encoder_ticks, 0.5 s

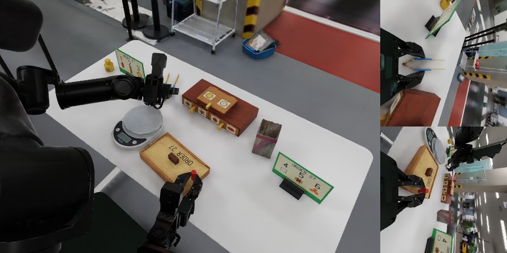R joints 42 -29 6 -115 -16 -8 1, 340 -206 56, 90 32 -31, 33 -94 0, 15. L joints -33 10 -42 -71 63 15 68, 609 150 19, 65 36 -67, 48 -88 0, 44. Camera 5 -475 805, 50 41 -76, 64 -77 0
2530,1720,2116,737,1862,1953,2057,15,1676,2158,1574,1239,2762,2222,2816,44

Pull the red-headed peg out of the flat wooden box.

2573,1610,2040,590,1853,2089,2068,0,1751,2240,1537,963,2827,2265,2974,42
